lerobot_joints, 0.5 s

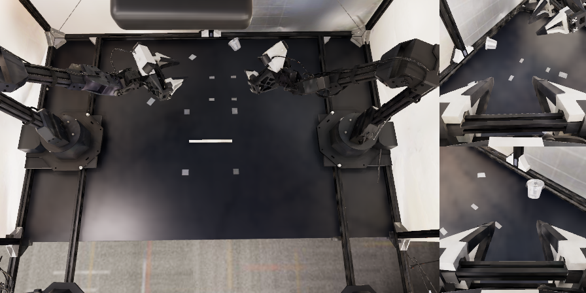R joints -27 -2 57 43 -30 -28, 240 -147 95, 65 57 -50, 66 -75 0, 58. L joints 27 -4 56 -2 -31 2, 194 91 140, 44 -83 -36, -88 -47 0, 57. Camera -311 -27 975, 29 0 -96, -1 -100 0
{"right_j1.pos": -26.6, "right_j2.pos": -1.5, "right_j3.pos": 57.0, "right_j4.pos": 43.2, "right_j5.pos": -30.2, "right_j6.pos": -27.6, "right_grip.pos": 100, "left_j1.pos": 26.6, "left_j2.pos": -4.3, "left_j3.pos": 55.9, "left_j4.pos": -2.3, "left_j5.pos": -30.8, "left_j6.pos": 1.7, "left_grip.pos": 97}

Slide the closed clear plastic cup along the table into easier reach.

{"right_j1.pos": -30.7, "right_j2.pos": 8.5, "right_j3.pos": 49.4, "right_j4.pos": 44.2, "right_j5.pos": -33.1, "right_j6.pos": -25.9, "right_grip.pos": 100, "left_j1.pos": 24.9, "left_j2.pos": -9.3, "left_j3.pos": 58.5, "left_j4.pos": -2.5, "left_j5.pos": -27.8, "left_j6.pos": 1.6, "left_grip.pos": 100}
